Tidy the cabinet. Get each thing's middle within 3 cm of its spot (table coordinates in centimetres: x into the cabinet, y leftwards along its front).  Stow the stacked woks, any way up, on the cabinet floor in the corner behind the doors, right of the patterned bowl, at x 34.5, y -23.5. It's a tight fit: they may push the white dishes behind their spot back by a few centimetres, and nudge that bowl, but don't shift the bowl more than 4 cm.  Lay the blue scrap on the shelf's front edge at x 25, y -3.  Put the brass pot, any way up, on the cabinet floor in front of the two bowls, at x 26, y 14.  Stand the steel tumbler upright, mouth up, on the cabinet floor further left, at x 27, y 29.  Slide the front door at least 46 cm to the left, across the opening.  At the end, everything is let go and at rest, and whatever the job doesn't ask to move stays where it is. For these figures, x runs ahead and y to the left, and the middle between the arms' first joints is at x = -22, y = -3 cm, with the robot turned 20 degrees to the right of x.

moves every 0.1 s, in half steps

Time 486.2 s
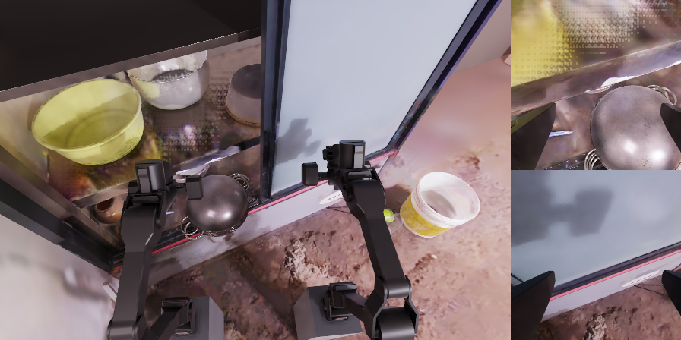C555 R552669367494566575600500507087 L440665353492561579600500510087

L502512501498504501500
L505548504490514506500
L508594502481528509500
L511632497475540510500
L515652483473548507500
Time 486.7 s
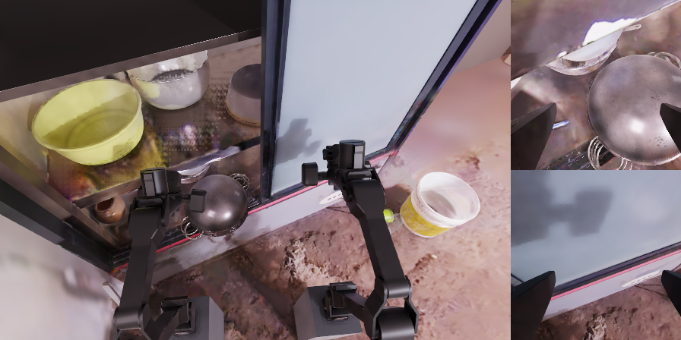C555 R552669367494566575600500507086 L442686352504571570599506488087

L521656468476552504500
L524648457480550499500
L523624453487544496500
L520594456491534495500
L515556469495520496500
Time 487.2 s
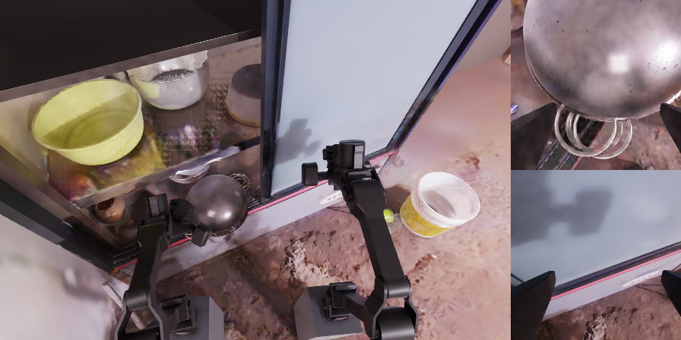C555 R552669367494566575600500507086 L447716342528580554588502452087

L508522488499508498500
L501504498
hold
hold
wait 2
L505506504502498499500
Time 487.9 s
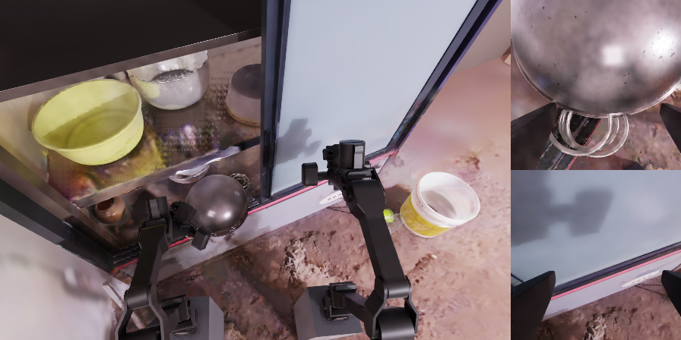C555 R552669367494566575600500507086 L448718341529579553587501451087

L509514507
L509516507503496497500
L509516507505496497500
L513510514
L517502521505498497500
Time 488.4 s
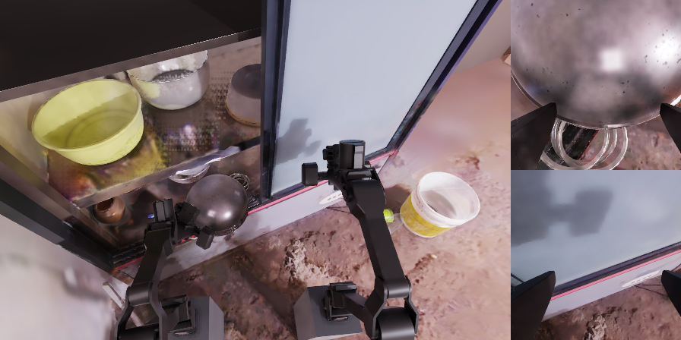C555 R552669367494566575600500507086 L451721344529577557588501453087

L518498524
L518498524505498497500
L518498524505498497500
L518498524505498497500
L514498518
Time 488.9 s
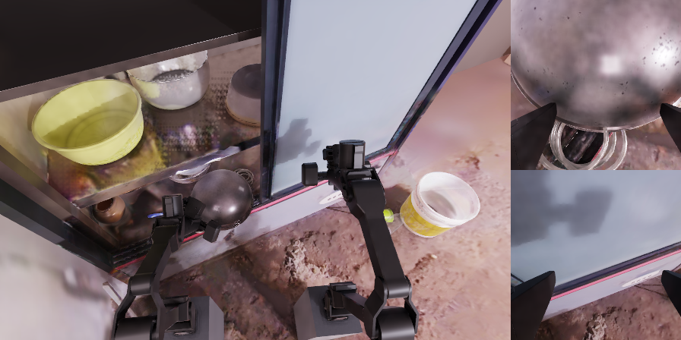C555 R552669367494566575600500507086 L455721350530574560589501454087

L512498518505498497500
L515498523505496497500
L516498525505494497500
L510498517
L503498511
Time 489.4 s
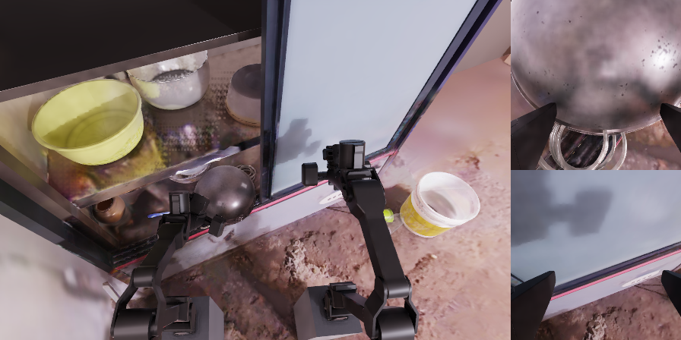C555 R552669367494566575600500507086 L458720354530572563590501457087

L504500507502498499500
L506500510
L504500507
L504500509502498501500
L504500507
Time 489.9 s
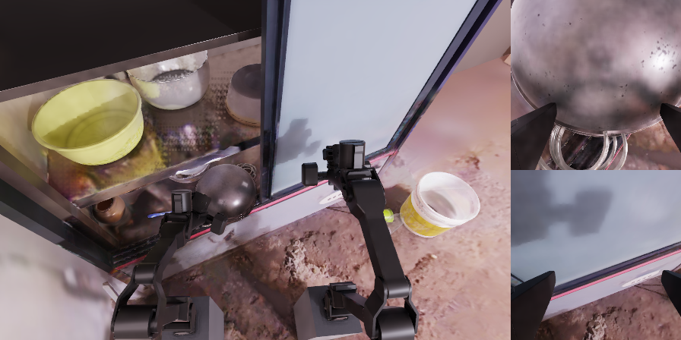C555 R552669367494566575600500507086 L460720356530570565590501457087

L504500507502498499500
L502500509
L504500509
L504500507501496498500
L504500509
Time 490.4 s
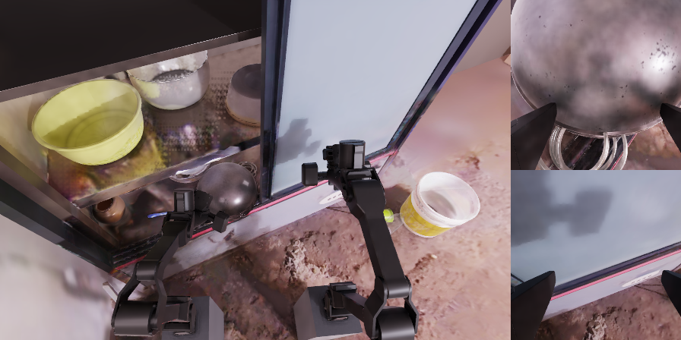C555 R552669367494566575600500507086 L461720358530569566591500459087

L504500509502496499500
L504500509
L504500509
L505500514502494501500
L505498518504492499500
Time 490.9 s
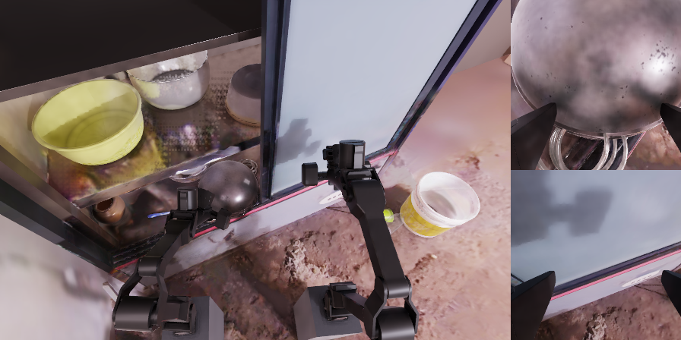C555 R552669367494566575600500507086 L462720361528568568592501461087

L505500518504494499500
L503500518502494499500
L505498518502494499500
L505498518504492499500
L505500518504492499500
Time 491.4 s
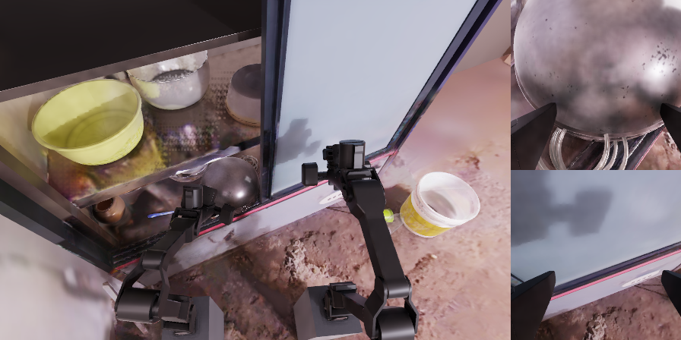C555 R552669367494566575600500507086 L464719365526565571594500465087

L505500518504494499500
L505500518
L507500519502498499500
L507500519502496499500
L505498518504496499500
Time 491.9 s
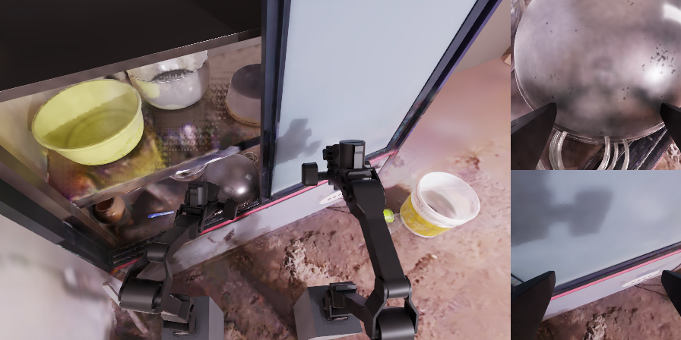C555 R552669367494566575600500507086 L466719370525563574595500468087

L506498516
L508500517504498499500
L507498519
L505500518504498499500
L505498518
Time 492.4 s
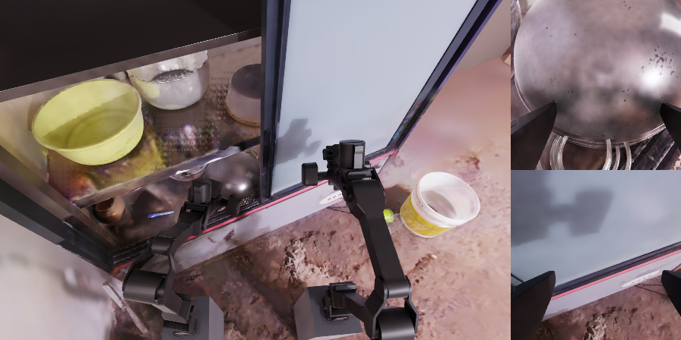C555 R552669367494566575600500507086 L468719374524560576595501469087

L508498517504498499500
L508500517504498499500
L508500517505500497500
L508500517
L508498517504502499500
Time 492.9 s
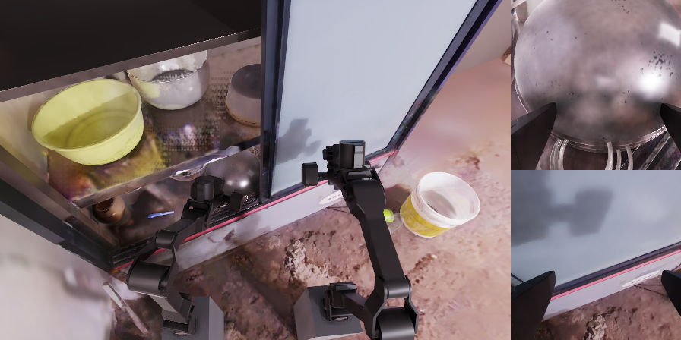C555 R552669367494566575600500507086 L470719378524557578595501470087

L508500515
L510500515504502499500
L510500515
L510500515502502499500
L510498515503502497500
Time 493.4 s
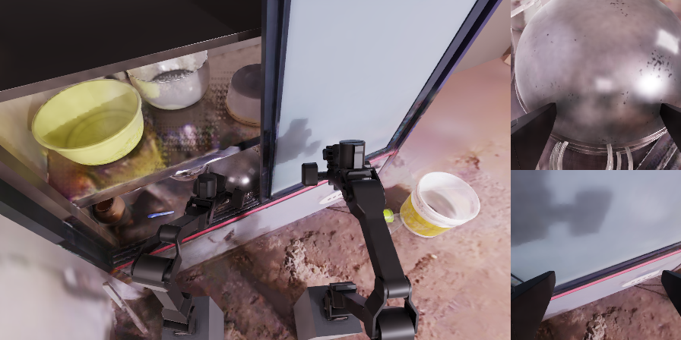C555 R552669367494566575600500507086 L472718382525554580595501469087

L510500515505502497500
L513500520505502497500
L514498525507502498500
L515498527507500498500
L515498527507500498500
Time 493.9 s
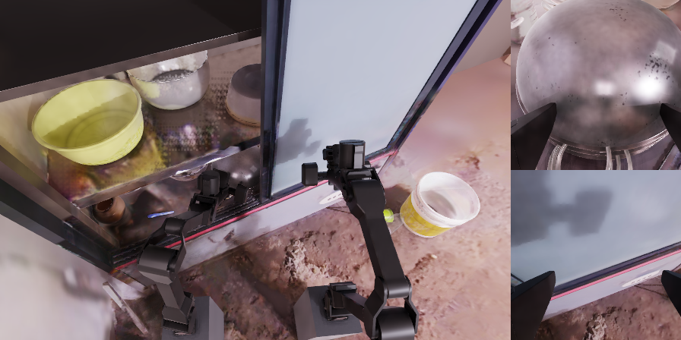C555 R552669367494566575600500507086 L475718388527549582595501468087

L515500527505502497500
L514500525505502497500
L510500515
L508500515504500499500
L510500517505500497500
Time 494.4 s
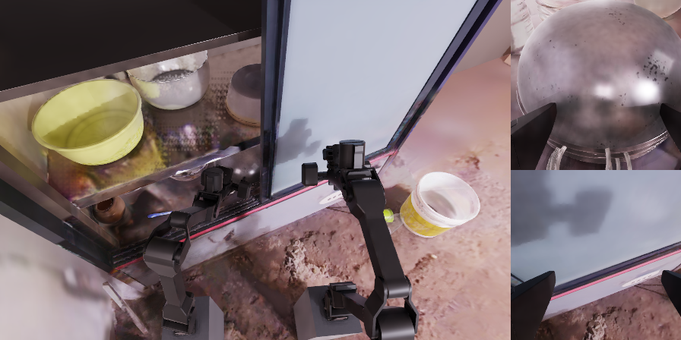C555 R552669367494566575600500507086 L478718393529545584595501467087

L511500520505500497500
L510502517504500499500
L508500517504502499500
L506500514
L506502514502500499500
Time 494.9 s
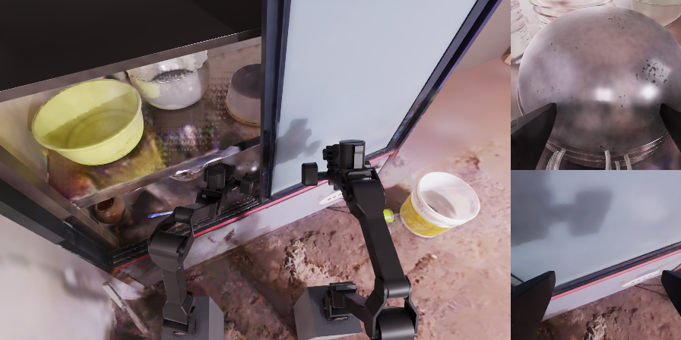C555 R552669367494566575600500507086 L480717397530542586594501467087

L505502512
L506502510502500499500
L506502510
L504502509502500499500
L502500509
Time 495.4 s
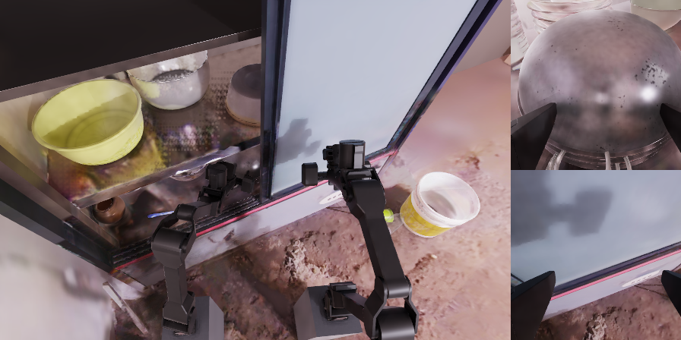C555 R552669367494566575600500507086 L481717400531539587594501466087

L501504504
L498496493
L495490480501498498500
L497490482
L498494493
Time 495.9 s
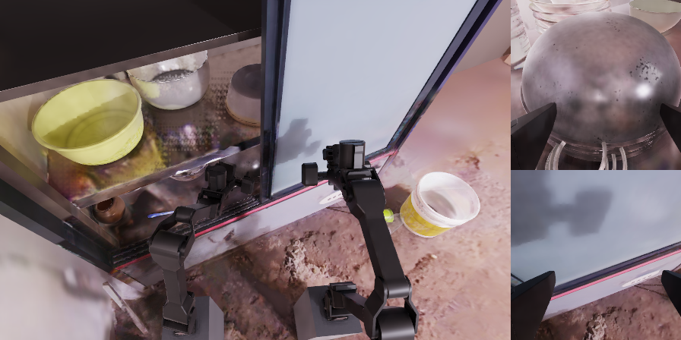C555 R552669367494566575600500507086 L481716398531539587594500467087

hold
hold
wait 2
L487498494500498500500
L455498475499494496500
L416498450496490491500
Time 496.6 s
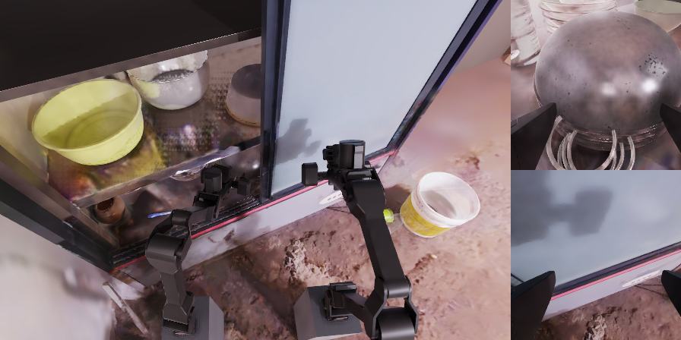C555 R552669367494566575600500507086 L477715395529539588595500469087

L390500424494488486500
L385502406494486484500
L396510395494486484500
L417512396496488484500
L441512411497490487500
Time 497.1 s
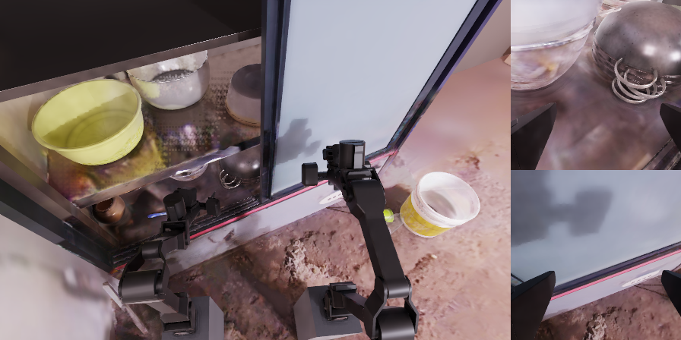C555 R552669367494566575600500507086 L450717371523539589597485481087

L468508443498494491500
L490504476
hold
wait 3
L498500501
L491502502500500506500
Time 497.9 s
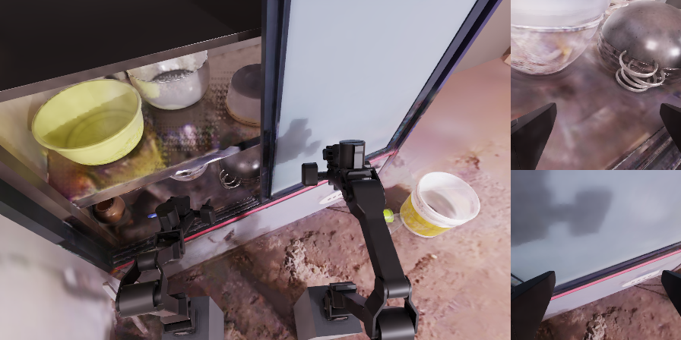C555 R552669367494566575600500507086 L447717366523539589597482483087

L482506503498500514500
L474510505497502520500
L465512505497502524500
L458514503496504530500
L451514503493506533500
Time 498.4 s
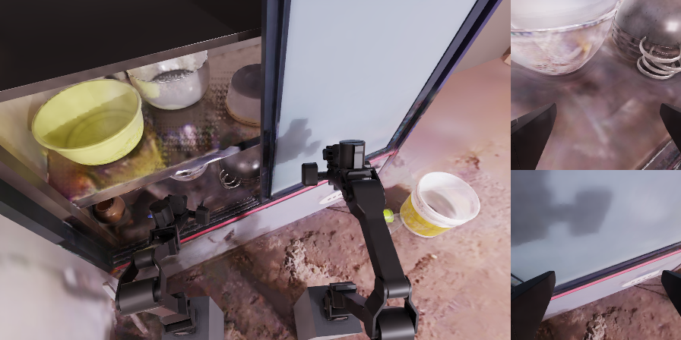C555 R552669367494566575600500507086 L439720366516545588598501481087

L446514502492508535500
L444516499492510537500
L441516496491510539500
L440516492489512539500
L439514489487514538500
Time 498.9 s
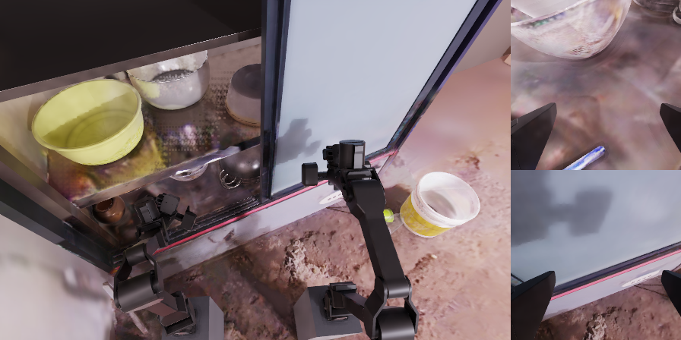C555 R552669367494566575600500507086 L424724365507556582591531471087

L442514486486514536500
L444514485487516534500
L447512483487516532500
L449510482488516530500
L455510481489516526500
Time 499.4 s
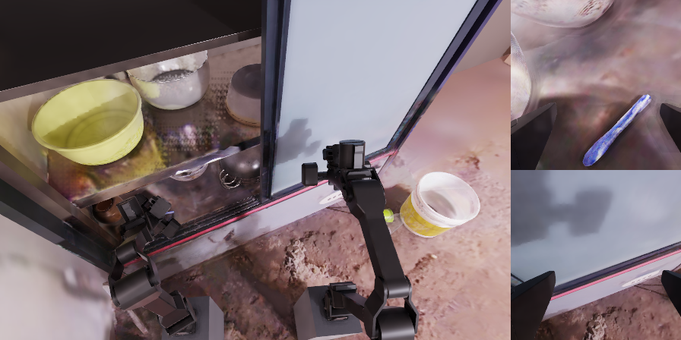C555 R552669367494566575600500507086 L410727361501567575574550455087

L459508483490514522500
L465506484491512518500
L475506487492512514500
L482504489493508511500
L489502495496504505500
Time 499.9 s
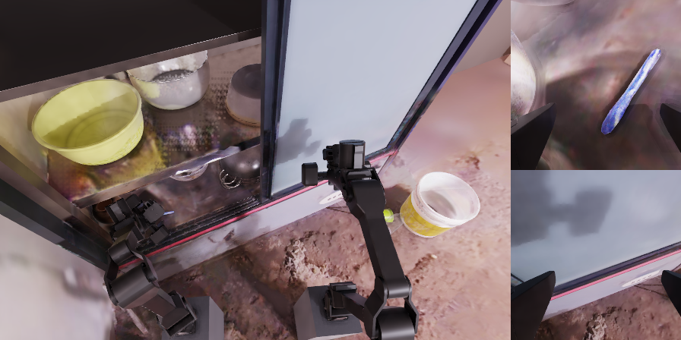C555 R552669367494566575600500507086 L403728357498572570563555445087

L494500498
hold
hold
hold
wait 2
L500506500496506501460
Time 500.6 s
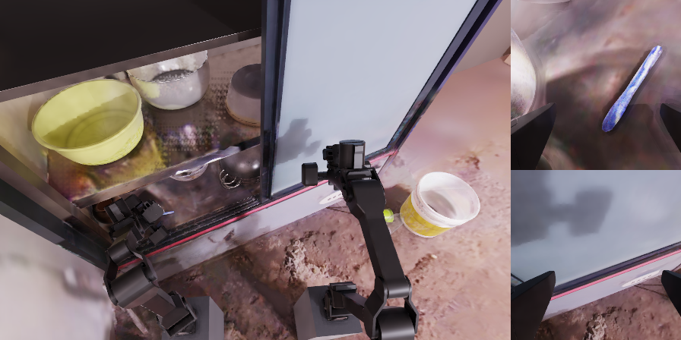C555 R552669367494566575600500507086 L403728357499572569562555444080

L499510502492510500460
L501512502492510500462
L501510502492508498484
L499510502492508498505
L499510502494508500500
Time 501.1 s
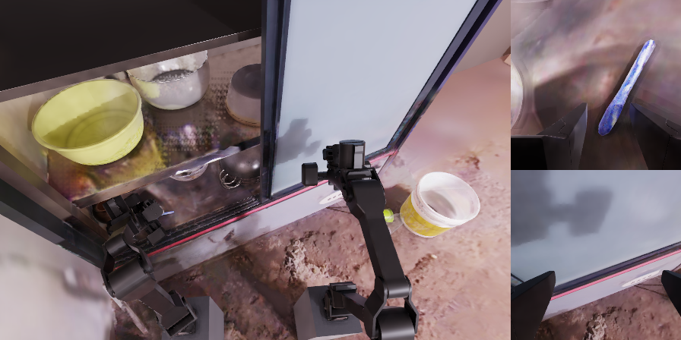C555 R552669367494566575600500507086 L403731357504577564558550436034

L499508502496506501500
L499506502494506500500
L501506502494506500500
L501508502494508500500
L499510502494508500500
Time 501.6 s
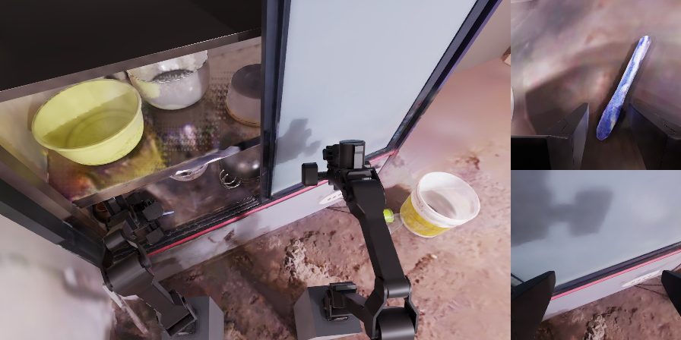C555 R552669367494566575600500507086 L403733358507580560554547431033

L499510502494508500500
L502508501494506500500
L500512500492506500500
L499512502494506500500
L502510501496504501500
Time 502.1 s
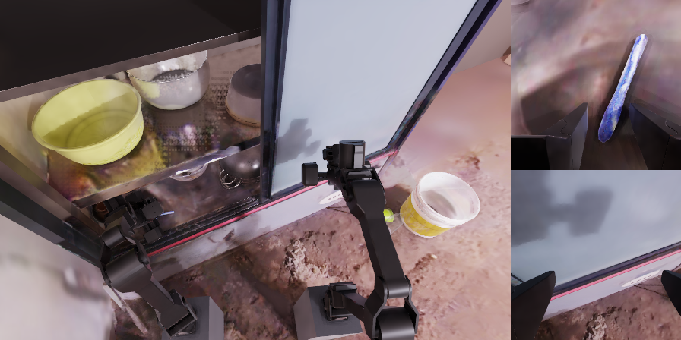C555 R552669367494566575600500507086 L403733358511582556550544426034

L502510499
L500510500
L501510498
L502510499
L501510498
L502510499
L500510500
L502510499
L502510499
L502510499
L502510499
L502510499
L502512499492492490500
L502512499488482482500
L502512499487474478500
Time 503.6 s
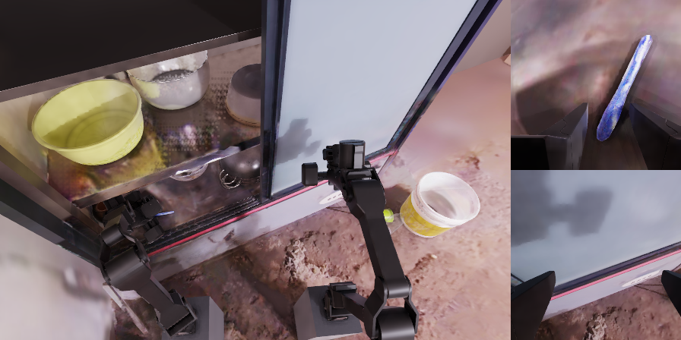C555 R552669367494566575600500507086 L403733358512584554559538428034

L505512497490474476500
L507512498494486486500
L507510498495496495500
L507510498
L506510500
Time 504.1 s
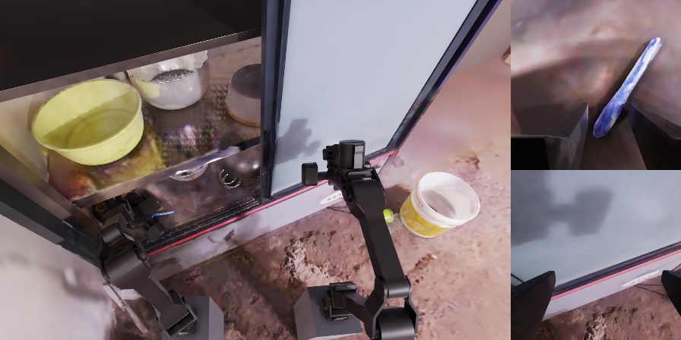C555 R552669367494566575600500507086 L402734358512584552568531433034

L506510500
L507510498
L507510498
L507510498
L507510498
L507510498
L507510498
L507510498
L507510498
L507510498499500498495
L507510498499500498495
L511508497499502498490
L507506498499502498490
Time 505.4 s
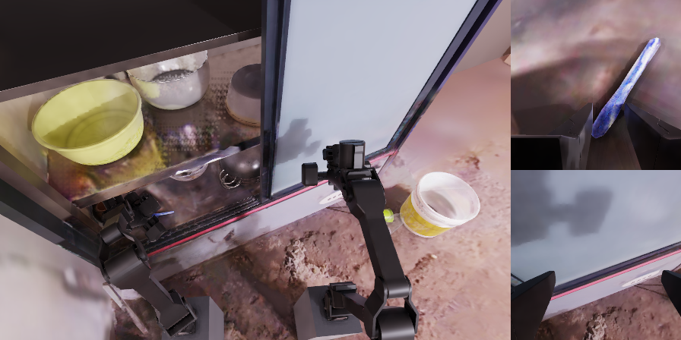C555 R552669367494566575600500507086 L403734358513584552568531433021

L507506498499502498490
L507502498499502498492
L505500497498500499495
L503500497498500499494
L501504498498500499495
